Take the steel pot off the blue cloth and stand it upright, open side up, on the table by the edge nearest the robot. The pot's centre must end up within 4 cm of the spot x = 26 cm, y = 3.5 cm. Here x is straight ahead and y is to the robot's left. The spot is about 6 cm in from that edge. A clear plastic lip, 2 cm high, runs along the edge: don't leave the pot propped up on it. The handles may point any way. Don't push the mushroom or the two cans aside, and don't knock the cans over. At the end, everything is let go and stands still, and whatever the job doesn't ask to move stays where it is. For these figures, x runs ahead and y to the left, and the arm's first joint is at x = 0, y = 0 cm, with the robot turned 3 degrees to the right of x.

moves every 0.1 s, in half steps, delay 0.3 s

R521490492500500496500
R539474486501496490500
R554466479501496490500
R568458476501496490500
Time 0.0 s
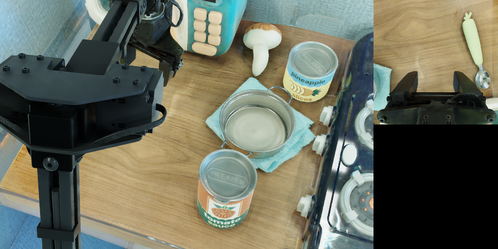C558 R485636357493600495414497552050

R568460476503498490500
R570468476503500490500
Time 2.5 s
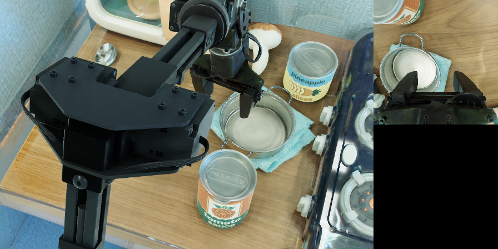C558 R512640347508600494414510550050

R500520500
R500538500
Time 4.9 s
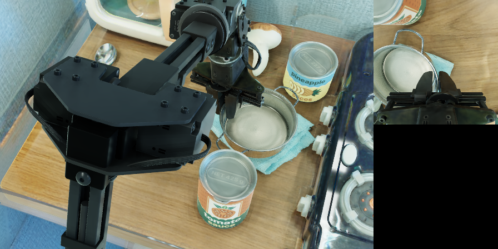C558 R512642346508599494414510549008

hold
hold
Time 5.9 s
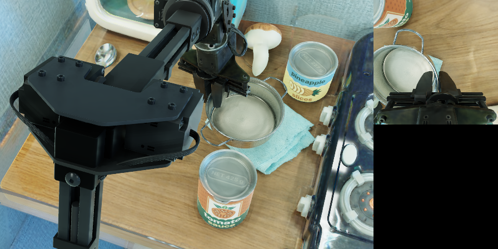C558 R505638349509599495416510553008

R417502468500492500493
R425504461500492500493
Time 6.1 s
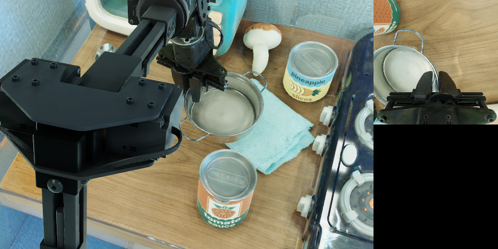C558 R497638348509599494416510553008

R430510451500492500493
R437510448500494500493
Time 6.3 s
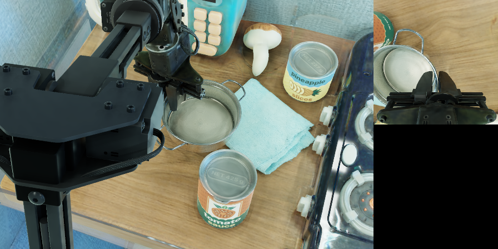C558 R491638344508599492416511553008

R448518449502492498493
R462524452502492498493
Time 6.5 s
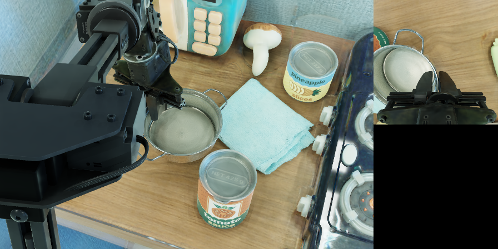C558 R486638339508599491416512553008

R470526455500494500493
R475522466500494500493
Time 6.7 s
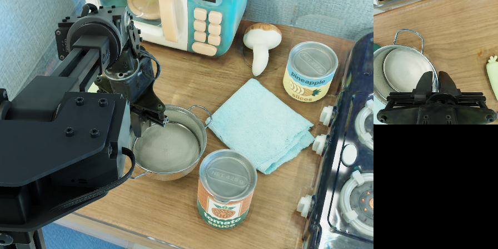C558 R481640335508599492416511553008

R482514480500494498493
R487516489500494498493
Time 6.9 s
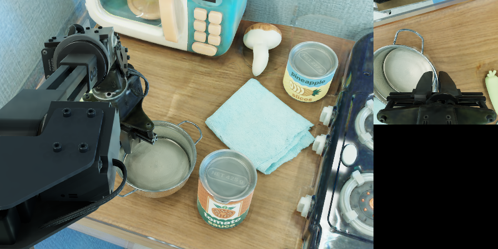C558 R479642330508599492416511553008

R489522493
R489524493
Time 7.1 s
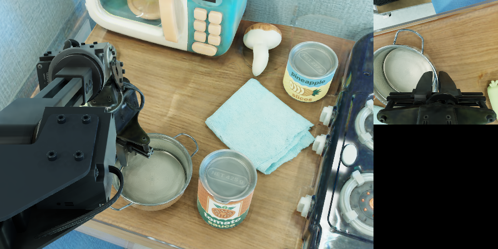C558 R478643328508599492416511553008

R491524493
R491522493
